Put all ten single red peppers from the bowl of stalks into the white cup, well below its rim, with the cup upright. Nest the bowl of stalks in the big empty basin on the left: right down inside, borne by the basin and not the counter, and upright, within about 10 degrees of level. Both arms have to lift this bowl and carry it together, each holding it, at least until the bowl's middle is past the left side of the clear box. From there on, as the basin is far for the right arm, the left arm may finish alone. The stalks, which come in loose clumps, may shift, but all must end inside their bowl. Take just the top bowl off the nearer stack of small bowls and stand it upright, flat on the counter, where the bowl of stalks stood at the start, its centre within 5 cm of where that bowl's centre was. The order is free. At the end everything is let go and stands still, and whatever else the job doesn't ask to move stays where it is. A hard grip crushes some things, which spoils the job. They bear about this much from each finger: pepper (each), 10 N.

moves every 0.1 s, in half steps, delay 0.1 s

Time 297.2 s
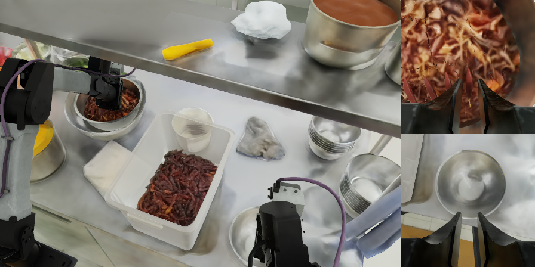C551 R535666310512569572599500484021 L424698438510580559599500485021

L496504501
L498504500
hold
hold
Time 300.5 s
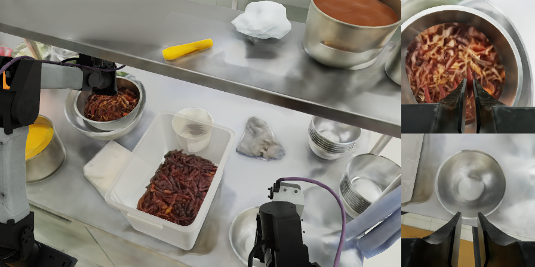C551 R535666310512569572599500484021 L424682443510567574599499487008

L502494498
L502492500
L502490502
L502490502
L500490502
L500490502
L500490502
L502490502
L500490502
L502490502
L501490504
L501490504
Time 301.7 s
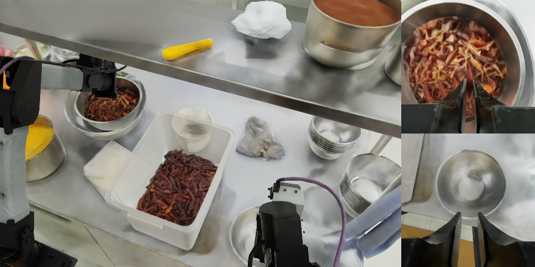C551 R535666310512569572599500484021 L423683442510568573599499487008

L501490504
L502492502
L502494502
hold
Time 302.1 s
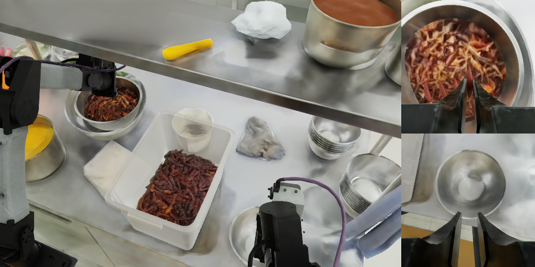C551 R535666310512569572599500484021 L423682442510567573599499487008

hold
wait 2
L521478529514512499500
L543454555526524497500
L582452571539550501500
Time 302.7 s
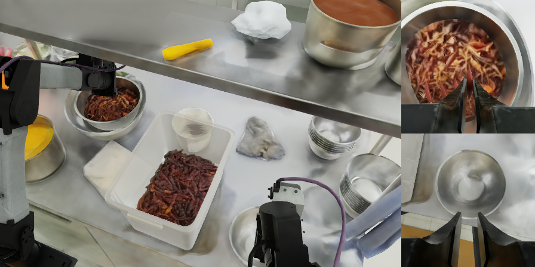C551 R535666310512569572599500484021 L424681443511567574599500485008

L619454582549574503500
L650472574554594508500
L669502557553604513500
L664528531539602515500
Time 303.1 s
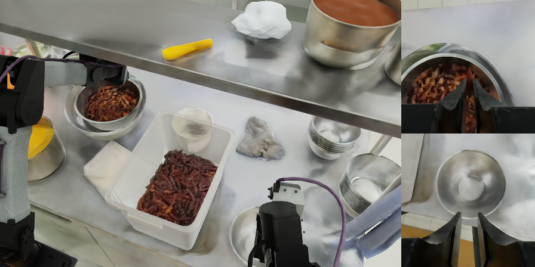C551 R535666310512569572599500484021 L438671453535550579589508455008

L657536514531596515500
L647530502529590513500
L640532487525586512500
L629546462506578511500
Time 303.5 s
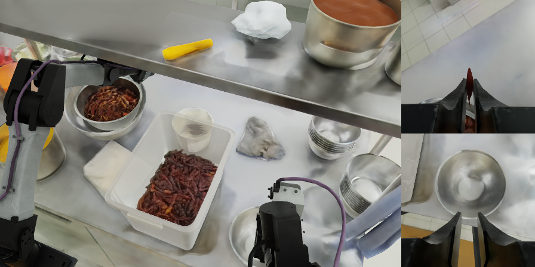C551 R535666310512569572599500484021 L462670458568539562556527422008

L622562443490570512500
L610570421476564513500
L603574404466560514500
L598580370454558516500
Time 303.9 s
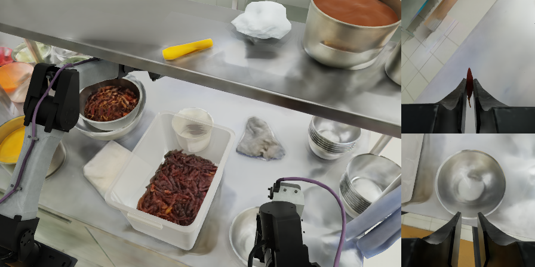C551 R535666310512569572599500484021 L478668454581540542531531410008

L599584342445554520500
L581616339442542529500
L562642350446530536500
L528670383455516545500
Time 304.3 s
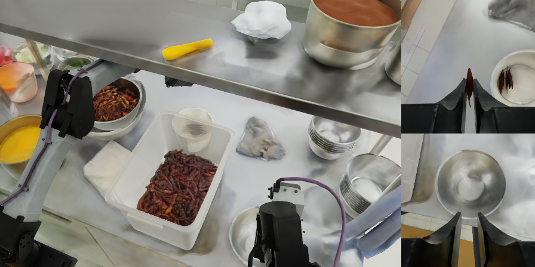C551 R535666310512569572599500484021 L494669437585551516506519402008

L497686417466502549500
L476674447476496549500
L469656463484494548500
L469634463484496537506
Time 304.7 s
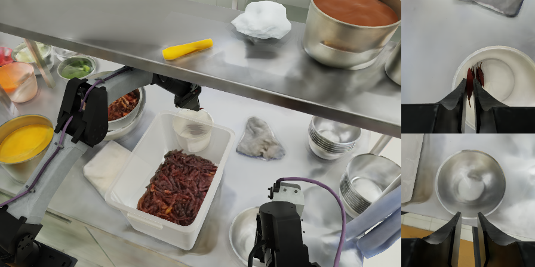C551 R535666310512569572599500484021 L497686426575566505499508400008

L470616461483496530506
L490524488495500505505
L507448515505500483500
L510386533510504464500
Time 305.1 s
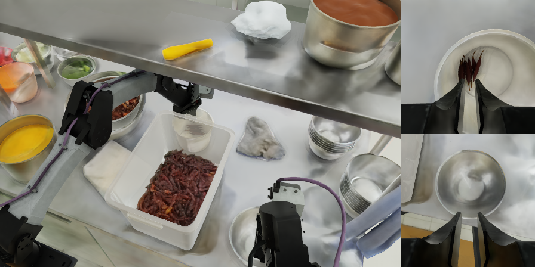C551 R535666310512569572599500484021 L495695423568573503500505400014

L515336540511508447500
L484344580523498445507
L453380612530488452507
L425432625534472463505
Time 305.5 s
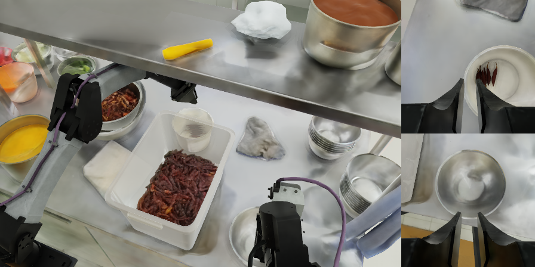C551 R535666310512569572599500484021 L494675432581558510502515401018

L411468626533462472500
L411480602528456477500
L415462593531450478500
L408444578525442479500
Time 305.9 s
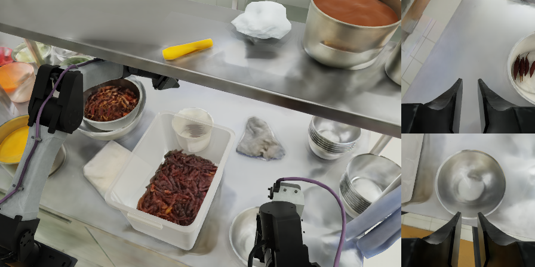C551 R535666310512569572599500484021 L478674447583547531522525406021

L397432572523434480500
L380438556507422481500
L363454543492412479500
L348488515474400480500
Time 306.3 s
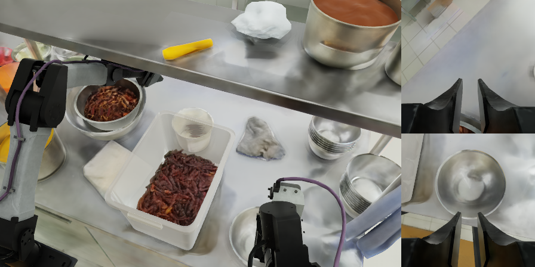C551 R535666310512569572599500484021 L460670452569541559554525420021

L337516495460392481500
L323540475450378481500
L313552465445368479500
L334556457452378484500
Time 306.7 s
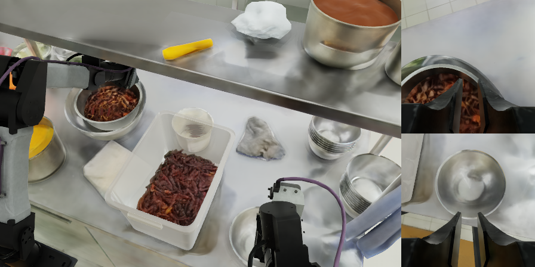C551 R535666310512569572599500484021 L436673448536553577588506454021

L357558453459394489500
L404594452463426497500
L438630452462452503500
L461612464472470503500
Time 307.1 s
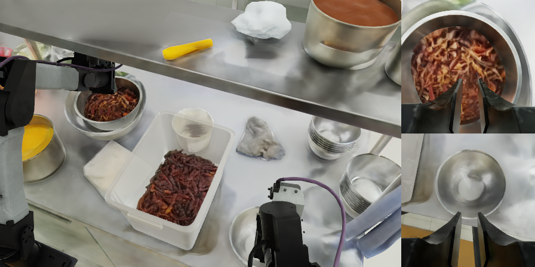C551 R535666310512569572599500484021 L421679442509565576600498490021

L471598473476480504500
L475580476480484504500
L479562484484486503500
L481558485486488503500
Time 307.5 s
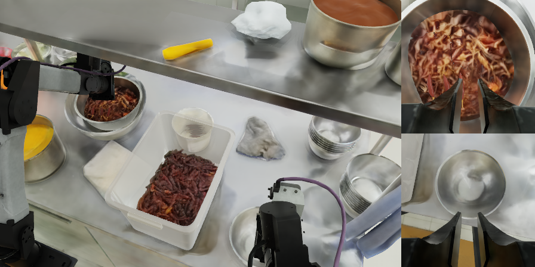C551 R535666310512569572599500484021 L420684441506568573600498494021

L481558485487488504500
L481552487489490504500
L486534490492494501500
L491510497
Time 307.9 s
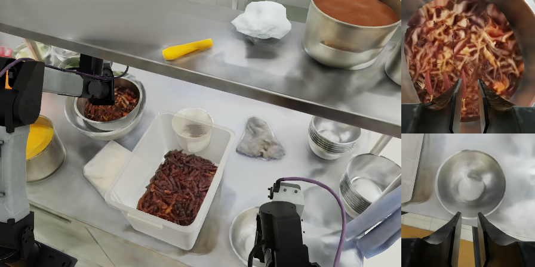C551 R535666310512569572599500484021 L418691439502572569600499498021

L496498501
hold
L504498501
L504498501
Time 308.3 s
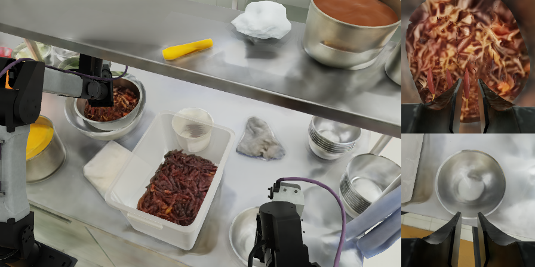C551 R535666310512569572599500484021 L417692438501573569600499500021

L504498501
L504498501
L502498502
hold
L502498502
L502498502
hold
L502498502
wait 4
L499514496498498500500
L495530493494494501500
L494540489492490501500
L492548487490488502500
L490536490492490503500
L491520496496492503500
L491508497498492502500
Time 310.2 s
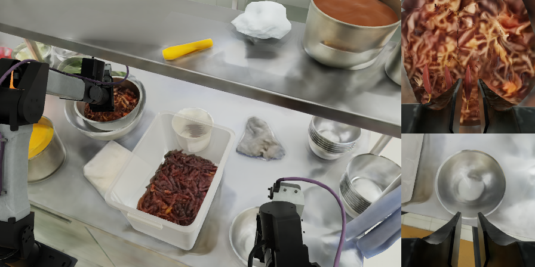C551 R535666310512569572599500484021 L416697437499575566600500502021

L494506499498494502500
L494506499498494502500
L494506499
L494506499
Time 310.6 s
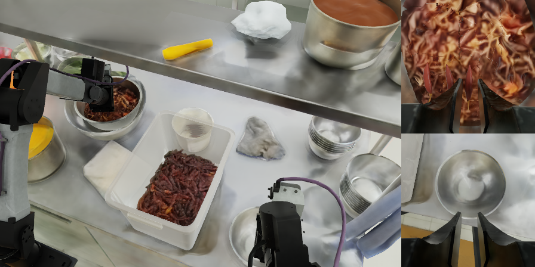C551 R535666310512569572599500484021 L416697437497575566600500504021

L496506499
L498504498
hold
hold
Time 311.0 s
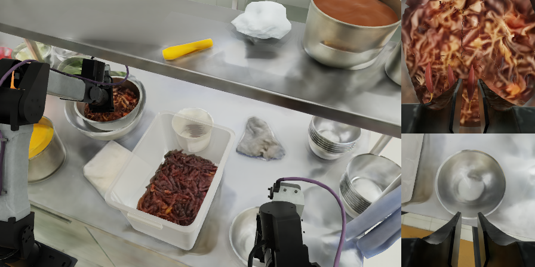C551 R535666310512569572599500484021 L415698437496575566600500505021

hold
L500500500500500500487
L500500500500500500487
L500500500500500500493
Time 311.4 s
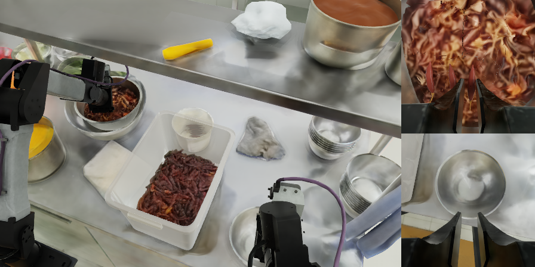C551 R535666310512569572599500484021 L415698437496575566600501506012

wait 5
L504454513510500498500
L507410525518502497500
L505382530524500496500
L506352535531500494500
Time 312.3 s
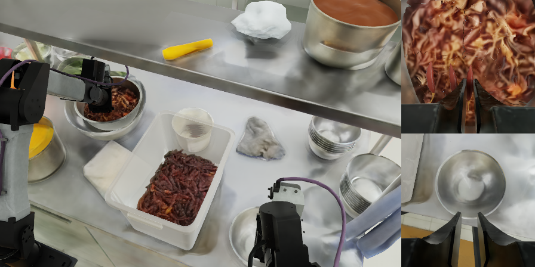C551 R535666310512569572599500484021 L415698437496575565600501506009

L507340539535500494500
L507348537533500494500
L504416522520500496500
L502476510506502499500
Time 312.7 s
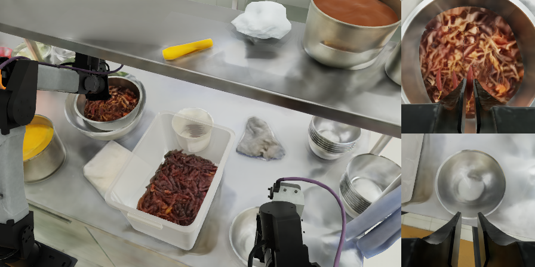C551 R535666310512569572599500484021 L416684440497569572600499506009

L501488508
L503486508
L503486508
L504486509
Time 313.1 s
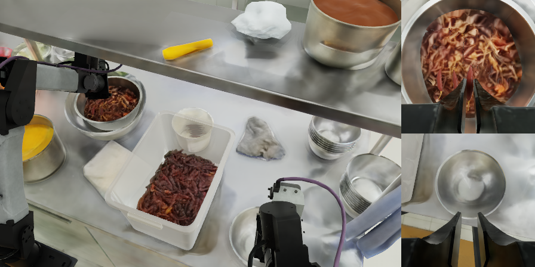C551 R535666310512569572599500484021 L416683440497569573600499506009

L504484509
L504484509
L504486509
L503488508
L503490506
L503492504
